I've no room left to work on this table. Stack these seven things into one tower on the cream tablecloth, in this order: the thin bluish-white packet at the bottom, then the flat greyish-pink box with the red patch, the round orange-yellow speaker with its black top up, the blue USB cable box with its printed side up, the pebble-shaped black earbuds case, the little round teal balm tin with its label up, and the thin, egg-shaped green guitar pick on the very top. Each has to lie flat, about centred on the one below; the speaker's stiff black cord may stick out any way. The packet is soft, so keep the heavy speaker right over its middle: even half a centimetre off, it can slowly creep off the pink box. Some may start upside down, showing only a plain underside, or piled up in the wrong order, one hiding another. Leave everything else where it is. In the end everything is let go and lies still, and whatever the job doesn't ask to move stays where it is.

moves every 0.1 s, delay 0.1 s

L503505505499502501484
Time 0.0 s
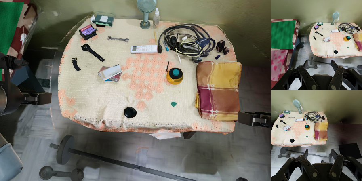C563 R585634304503589545600500493088 L430630318502588548600502491088

L506510509498503501484
L513525522496508502484
L520537534494512503490
L528553548492518505490
L535565558490522506500
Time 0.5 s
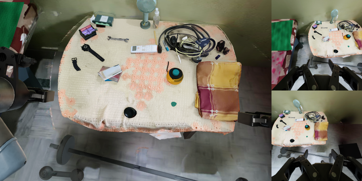C563 R585634304503589545600500493088 L432635322504589546599504485072

L539573565489525507500
L543578569488526508500
L544581571488527508500
L545582573488527509500
L545582573488528509500
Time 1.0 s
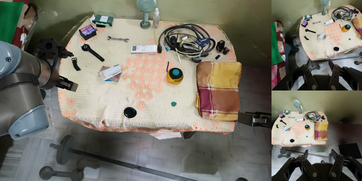C563 R585634304503589545600500493088 L442653340507594535593506463072

L545582573487528509500
L545582573487528508500
L545583573487528508500
L545583573487528508500
L545583574488528508500
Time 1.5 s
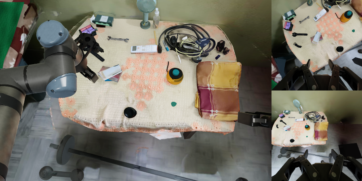C563 R585634304503589545600500493088 L455680364507598518576506435072

L543582571488527508500
L541580568488526508500
L535572557490522506500
L529564547492518505500
L520549532494512504500
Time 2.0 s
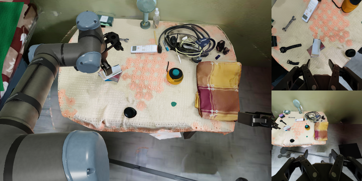C563 R585634304503589545600500493088 L467703385502600504555502416072

L513536520496508502500
L507523511498504501500
L504513506
L502507503
L501503502
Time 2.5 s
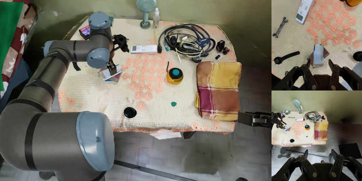C563 R585634304503589545600500493088 L470714392500600500548500412072

L501502501
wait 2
L501503501
L501506501
L501512501500501500500
L501517501
L501520501
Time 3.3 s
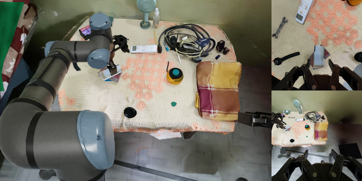C563 R585634304503589545600500493088 L471715392500600500548500412072

L501521501500502500500
L500518500
L500514500
L500510500
L500506500
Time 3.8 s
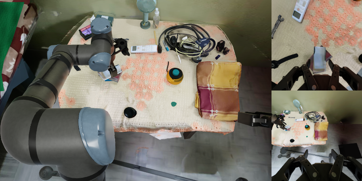C563 R585634304503589545600500493088 L471721393500600500546500411072

L500504500
L500502500
hold
hold
hold
L500500500500500500460
